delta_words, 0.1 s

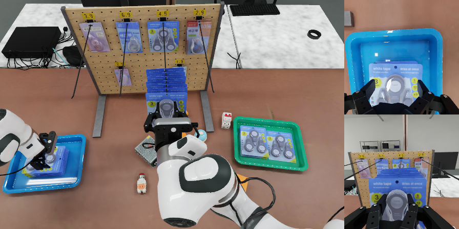R -16 569 403, -5 17 98, 100 0 5, 47. L -537 927 377, 5 100 0, 4 -1 -100, 89. Camera 1010, 0 84 55, 100 0 0

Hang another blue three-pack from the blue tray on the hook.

R left 1 down 1 away 7 tipaway 0 close 40 L left 4 down 12 away 3 tipleft 3 open 1
